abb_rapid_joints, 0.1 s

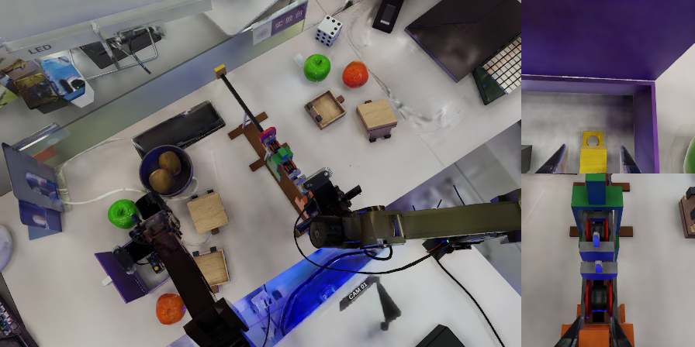R joints 55 96 85 -54 38 52, 316 -45 179, 67 -9 -74, -11 -99 2, 16. L joints -4 136 116 -62 -37 -92, 491 369 38, 10 59 -80, 99 -3 10, 36. Camera 277 158 1062, 17 -16 -97, -63 -77 1
T_ROB_R: MoveAbsJ [55.4,96.1,85.3,-54.1,38.2,52.2], vmax, fine, tool0;
T_ROB_R: g_MoveTo 15.9;
T_ROB_L: MoveAbsJ [-3.6,136.4,116.1,-62.2,-36.7,-91.9], vmax, fine, tool0;
T_ROB_L: g_MoveTo 36.3;

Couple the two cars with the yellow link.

T_ROB_R: g_MoveTo 0.0;
T_ROB_L: MoveAbsJ [-3.6,136.7,116.0,-61.5,-36.2,-91.4], vmax, fine, tool0;
T_ROB_L: g_MoveTo 30.6;
